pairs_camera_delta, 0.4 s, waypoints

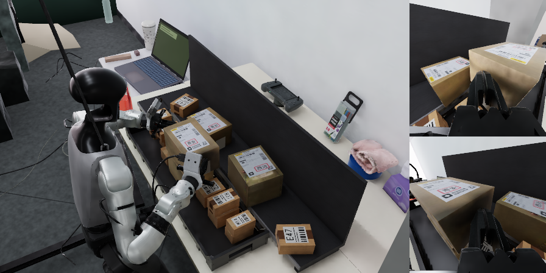R 1 78 1210, 40 -54 74, 92 24 -32, 0. L -93 -32 1345, 97 19 -17, -25 62 -75, 0. Camera 994, -1 -77 -64

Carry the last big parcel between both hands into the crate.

R: position x=+3 y=-5 z=-33 rotation rx=+0.0 ry=-0.8 rz=+0.0 | L: position x=-18 y=-31 z=-3 rotation rx=+0.3 ry=-0.3 rz=+0.6
